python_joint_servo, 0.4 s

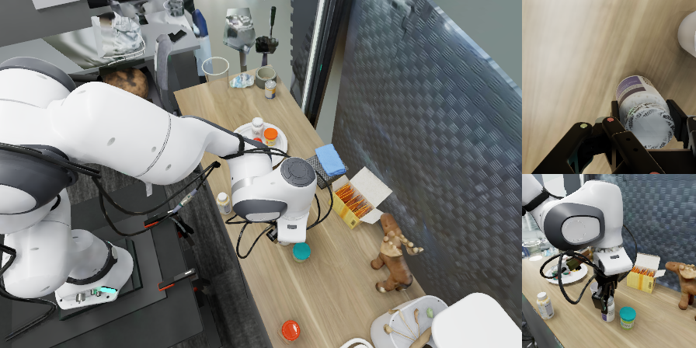R joints -2 14 -10 -129 3 143 55, 531 -116 55, 0 0 -100, 94 34 1, 49. Camera 355 -364 873, 19 48 -85, 93 -37 0
arm.servo_j([-0.038, 0.238, -0.179, -2.245, 0.054, 2.496, 0.954])
arm.gripper.move(0.049)

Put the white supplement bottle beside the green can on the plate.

arm.servo_j([-0.021, 0.121, -0.180, -2.213, 0.013, 2.331, 0.996])
arm.gripper.move(0.008)
